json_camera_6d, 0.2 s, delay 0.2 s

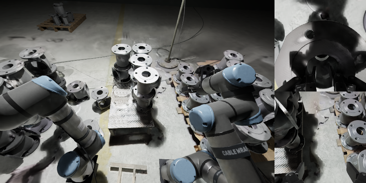R 318 5 642, -3 19 98, 100 5 2, 87. L -669 223 997, -2 66 75, -91 -33 26, 31. Camera 1112, 3 -64 -77
{"right": {"position": [0.318, 0.005, 0.642], "rotation": [0.048, -0.981, 0.189, 0.999, 0.052, 0.017], "gripper": 0.087}, "left": {"position": [-0.669, 0.223, 0.997], "rotation": [-0.421, 0.678, -0.603, -0.907, -0.333, 0.259], "gripper": 0.031}}

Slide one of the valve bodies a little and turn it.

{"right": {"position": [0.318, 0.005, 0.642], "rotation": [0.048, -0.981, 0.189, 0.998, 0.052, 0.017], "gripper": 0.087}, "left": {"position": [-0.674, 0.188, 1.018], "rotation": [0.005, 0.760, -0.650, -1.000, -0.011, -0.020], "gripper": 0.033}}
